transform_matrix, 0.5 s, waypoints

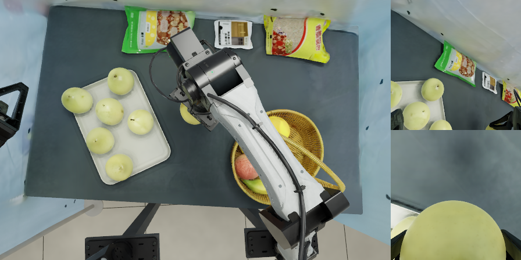R 378 4 143, -1 11 -99, -69 -72 -8, 74. L 368 316 332, 80 -27 -53, 13 -79 60, 92. Camera 268 24 711, 10 -3 -99, -5 -100 2
right matrix: 0.721 -0.693 -0.008 0.378 -0.688 -0.717 0.112 0.004 -0.084 -0.076 -0.994 0.143; gripper: 0.074
left matrix: 0.580 0.131 0.804 0.368 0.554 -0.787 -0.272 0.316 0.597 0.603 -0.529 0.332; gripper: 0.092

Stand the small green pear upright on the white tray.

right matrix: 0.855 -0.503 -0.128 0.294 -0.487 -0.863 0.136 0.125 -0.179 -0.054 -0.982 0.104; gripper: 0.068
left matrix: 0.581 0.130 0.804 0.368 0.553 -0.788 -0.272 0.316 0.598 0.602 -0.529 0.332; gripper: 0.093
